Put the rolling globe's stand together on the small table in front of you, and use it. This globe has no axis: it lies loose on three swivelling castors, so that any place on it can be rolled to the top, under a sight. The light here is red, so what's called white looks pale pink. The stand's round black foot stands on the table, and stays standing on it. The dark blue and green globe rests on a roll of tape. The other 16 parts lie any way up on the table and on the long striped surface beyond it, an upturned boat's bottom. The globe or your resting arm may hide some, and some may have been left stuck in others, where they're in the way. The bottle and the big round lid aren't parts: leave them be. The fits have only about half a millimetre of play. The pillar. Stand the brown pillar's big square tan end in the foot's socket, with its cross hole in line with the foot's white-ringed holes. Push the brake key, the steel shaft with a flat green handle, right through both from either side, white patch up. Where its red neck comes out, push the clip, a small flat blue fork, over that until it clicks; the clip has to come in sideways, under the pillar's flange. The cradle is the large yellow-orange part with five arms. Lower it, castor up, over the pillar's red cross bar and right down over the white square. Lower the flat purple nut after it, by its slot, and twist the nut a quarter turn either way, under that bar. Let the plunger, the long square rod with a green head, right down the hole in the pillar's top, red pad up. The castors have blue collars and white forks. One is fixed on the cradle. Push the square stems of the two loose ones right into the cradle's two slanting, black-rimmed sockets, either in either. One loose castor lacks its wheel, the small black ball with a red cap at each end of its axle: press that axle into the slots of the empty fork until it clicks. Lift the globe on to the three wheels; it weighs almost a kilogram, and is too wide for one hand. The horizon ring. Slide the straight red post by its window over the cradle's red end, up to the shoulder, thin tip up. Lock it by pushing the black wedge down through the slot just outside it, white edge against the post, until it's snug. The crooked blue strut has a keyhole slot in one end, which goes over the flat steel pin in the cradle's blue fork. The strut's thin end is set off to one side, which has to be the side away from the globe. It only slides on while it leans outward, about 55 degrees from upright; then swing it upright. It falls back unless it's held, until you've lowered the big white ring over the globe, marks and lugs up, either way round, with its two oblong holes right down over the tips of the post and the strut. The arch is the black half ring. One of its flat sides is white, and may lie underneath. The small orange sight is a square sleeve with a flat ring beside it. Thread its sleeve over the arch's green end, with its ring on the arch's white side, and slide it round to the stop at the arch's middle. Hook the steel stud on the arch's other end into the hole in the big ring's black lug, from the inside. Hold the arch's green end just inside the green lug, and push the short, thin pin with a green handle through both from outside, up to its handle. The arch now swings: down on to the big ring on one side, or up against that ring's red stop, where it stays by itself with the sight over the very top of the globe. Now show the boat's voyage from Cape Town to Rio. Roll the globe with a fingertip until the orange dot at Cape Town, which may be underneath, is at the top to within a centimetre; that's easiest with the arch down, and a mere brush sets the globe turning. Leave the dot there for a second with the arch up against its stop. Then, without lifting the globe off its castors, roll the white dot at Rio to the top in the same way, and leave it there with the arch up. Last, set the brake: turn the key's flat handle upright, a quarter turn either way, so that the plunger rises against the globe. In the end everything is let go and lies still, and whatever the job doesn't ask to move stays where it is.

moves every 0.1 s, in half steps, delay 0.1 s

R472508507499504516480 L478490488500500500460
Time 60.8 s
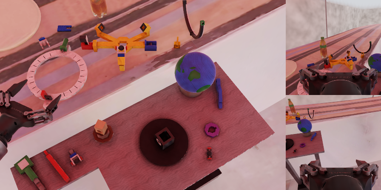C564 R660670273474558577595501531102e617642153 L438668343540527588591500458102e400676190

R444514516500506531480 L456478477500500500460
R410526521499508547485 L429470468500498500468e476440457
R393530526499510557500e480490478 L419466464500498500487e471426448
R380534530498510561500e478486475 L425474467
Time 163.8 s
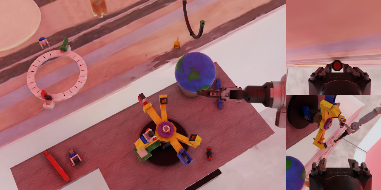C564 R538688348402515509483415450062e628630266 L350717368486538592401500485029e369648217

L502500500500500500471
L500498500500500500471
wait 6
L505472495
L509446487
L527438489501508506490
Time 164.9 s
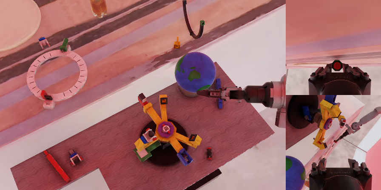C564 R538688348402515509483415450062e628630266 L349714367486538591401500485029e369646215

L545446486498514512490
L572458484492524519490
L595460484491532525490
L614460481488538528490
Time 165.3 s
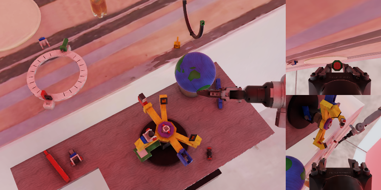C564 R538688348402515509483415450062e628630266 L359704363492540591401488497029e369640209

L622458479488542530490
L628456480488542532490e491444494
L626458480488542532490e492448500
L632456481488544532490
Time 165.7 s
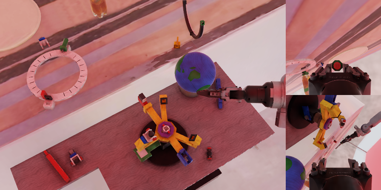C564 R538688348402515509483415450062e628630266 L381697359507549587409467526029e368630206

L627456478488542532490
L629454478488542532490
L627456478488542532490
L627458478488542532490
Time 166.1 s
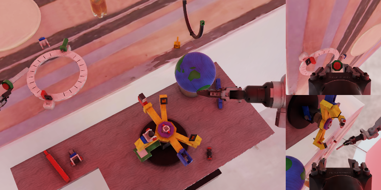C564 R538688348402515509483415450062e628630266 L402690354517559579428453551029e366624208

L627460476488544532490
L629466474488544532490
L627472476490544533490
L629480474487544534490
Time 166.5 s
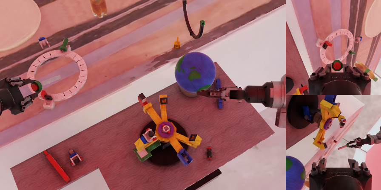C564 R538688348402515509483415450062e628630266 L430682349523573564464445575030e364620223

L627486474487544534490
L629492474487544534490
L625498475487544534490
L627500476488544532490
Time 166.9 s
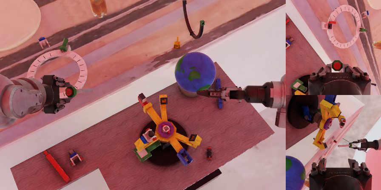C564 R538688348402515509483415450062e628630266 L455681344521584550501449586030e366615251

L623504475486546542490e600328678
L616500480488544542490e635304663
L598504489490540543490
L611504485488542538490
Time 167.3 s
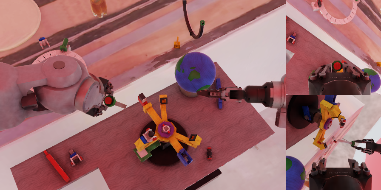C564 R538688348402515509483415450062e628630266 L480682337512593535541464584030e387590283

L617502484487542534490e697384579
L615502486488540532490e706392550
L607498496492536533490
L590502497492530529490
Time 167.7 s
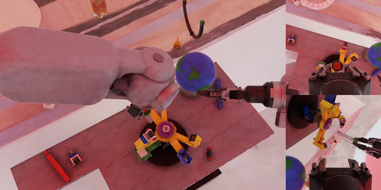C564 R538688348402515509483415450062e628630266 L504683331496597524572486568030e424569299

L580504497494524521490e634484512
L549514501496514511490e584498508
L526524505499508506490
L505518505
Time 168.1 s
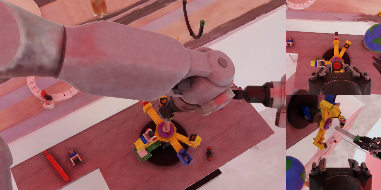C564 R538688348402515509483415450062e628630266 L517685330487597521582499557030e448566302

L504506503
L501498504
L501498504
L501500504
L501500504
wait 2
L499502506500498502490
L497506507499496504490
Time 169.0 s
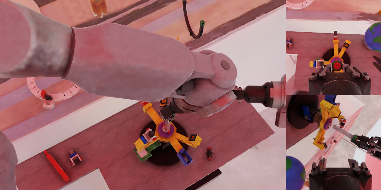C564 R538688348402515509483415450062e628630266 L518687330486597521583500556030e450567303

L497510504
L498512500
L498510500
L498508500
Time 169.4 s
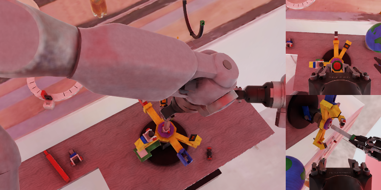C564 R538688348402515509483415450062e628630266 L517689331485597520582501557030e452567303

L498506500
L498506500
L498506500e498512508
L498506500e498512508
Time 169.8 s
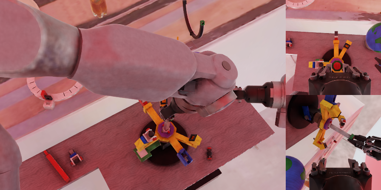C564 R538688348402515509483415450062e628630266 L517690331485597520582501557030e452568304

L498510498
L498512500
L498512500
L498512500
